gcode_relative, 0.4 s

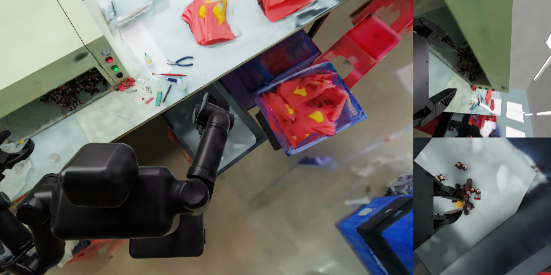R 365 -268 -274, 0 0 -100, 12 99 0, 28. L 261 451 196, 89 -34 -29, -36 -93 -1, 94. Camera 2 -260 1117, 24 -1 -97, -2 -100 0

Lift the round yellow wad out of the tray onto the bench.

T1 G91 G1 X0.9 Y1.3 Z-3.8 A0.0 B0.0 C0.0 S26.8
